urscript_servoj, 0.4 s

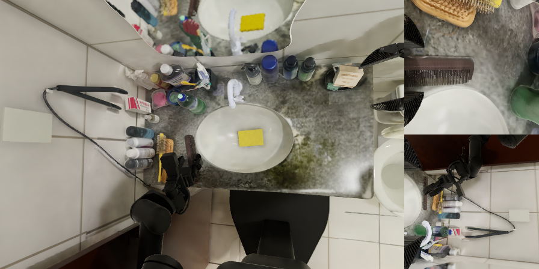R joints -41 -44 21 -77 -39 10 100, 447 -187 361, -24 95 -18, 97 24 0, 84. L joints 40 24 18 -136 57 60 32, 258 338 20, 49 9 -87, 18 -98 0, 59. Camera 308 -5 982, 5 29 -95, 2 -96 -29
servoj([-0.7097, -0.7697, 0.3749, -1.3500, -0.6877, 0.1748, 1.7411]) # right
rq_move(51) # right
servoj([0.7031, 0.4197, 0.3182, -2.3769, 0.9876, 1.0387, 0.5584]) # left
rq_move(113) # left

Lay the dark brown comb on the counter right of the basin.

servoj([0.7005, 0.4212, 0.3084, -2.3678, 0.9744, 1.0273, 0.5489]) # left
rq_move(114) # left
